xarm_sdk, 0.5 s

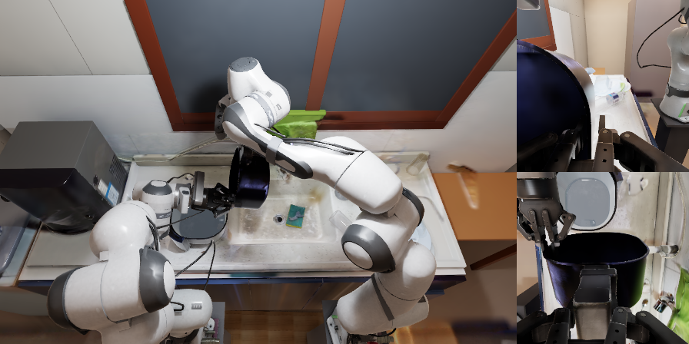R 480 71 466, 0 -1 -100, 100 0 0, 39. L 366 114 311, 1 -96 -27, -100 -1 -1, 18. Camera -124 42 1277, 54 0 -84, -1 -100 0
right.set_servo_cartesian([480.4, 71.1, 466.3, 179.9, 0.3, 90.0])
right.set_gripper_position(379)
left.set_servo_cartesian([365.9, 113.9, 310.7, -177.8, -74.3, -91.7])
left.set_gripper_position(177)

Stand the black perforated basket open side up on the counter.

right.set_servo_cartesian([479.1, 70.8, 466.1, 180.0, 0.5, 89.9])
right.set_gripper_position(79)
left.set_servo_cartesian([367.7, 114.2, 310.8, -178.8, -74.3, -90.3])
left.set_gripper_position(0)
